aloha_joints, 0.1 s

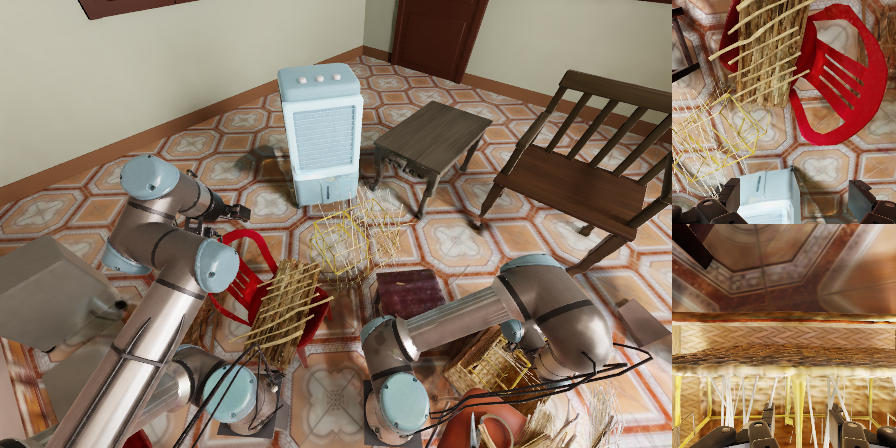R joints 15 -32 99 -157 -90 64, 286 -767 224, 0 0 -100, 65 -76 0, 45. L joints 72 -126 112 -104 -83 -16, 377 264 878, 49 -2 -87, 1 100 -2, 88. Camera -95 -56 1424, 65 4 -76, 5 -100 -1
[1.260, -2.202, 1.950, -1.811, -1.443, -0.278, 1.00, 0.257, -0.562, 1.728, -2.733, -1.572, 1.123, 0.51]

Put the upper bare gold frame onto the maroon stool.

[1.260, -2.202, 1.950, -1.811, -1.443, -0.278, 1.00, 0.261, -0.680, 1.767, -2.654, -1.572, 1.126, 0.52]
